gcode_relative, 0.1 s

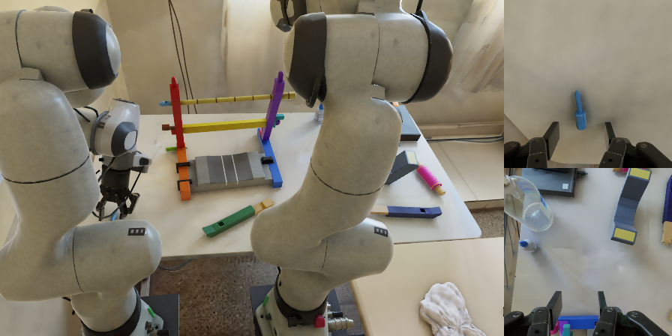R 562 -368 321, -2 -25 -97, -100 -6 3, 43. L 313 273 17, -45 21 -87, -25 -96 -10, 55. Camera -317 -1 922, 66 -13 -74, -12 -99 7

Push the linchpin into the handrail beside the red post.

T1 G91 G1 X0.0 Y0.0 Z0.0 A0.0 B0.0 C0.0 S42.7
T2 G91 G1 X0.0 Y0.0 Z0.0 A0.0 B0.0 C0.0 S55.0
